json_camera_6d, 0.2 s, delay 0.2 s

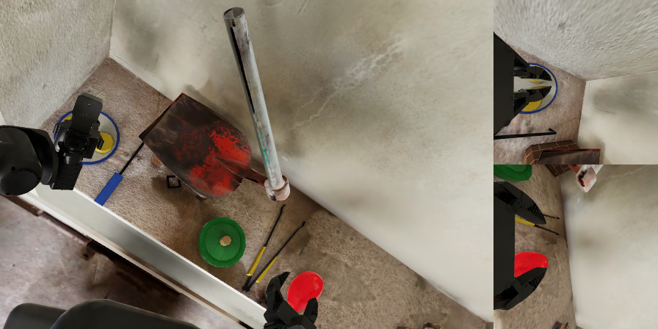R 146 313 994, 47 -53 71, 70 71 7, 94. L -394 -111 921, -20 -47 86, 86 34 38, 12. Camera 1004, 39 -30 -87
{"right": {"position": [0.146, 0.313, 0.994], "rotation": [0.540, -0.460, -0.705, 0.701, 0.709, 0.073], "gripper": 0.094}, "left": {"position": [-0.394, -0.111, 0.921], "rotation": [0.474, -0.814, -0.337, 0.859, 0.342, 0.382], "gripper": 0.012}}

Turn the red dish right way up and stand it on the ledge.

{"right": {"position": [0.180, 0.328, 1.026], "rotation": [0.554, -0.445, -0.704, 0.634, 0.774, 0.010], "gripper": 0.094}, "left": {"position": [-0.383, -0.143, 0.956], "rotation": [0.454, -0.856, -0.246, 0.849, 0.333, 0.410], "gripper": 0.000}}
